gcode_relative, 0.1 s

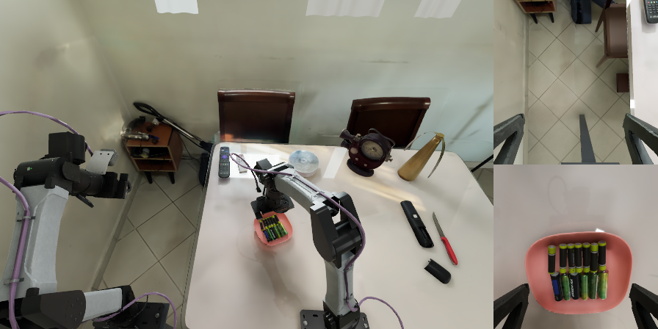R 336 -125 80, 2 0 -100, 37 -93 1, 89. L 277 356 305, 48 1 -88, -1 -100 -2, 90. Camera -109 -49 885, 64 2 -76, 4 -100 0

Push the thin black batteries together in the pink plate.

T1 G91 G1 X-0.1 Y-0.2 Z-2.4 A0.0 B0.0 C0.0 S89.6
T2 G91 G1 X0.0 Y0.0 Z0.0 A0.0 B0.0 C0.0 S89.6
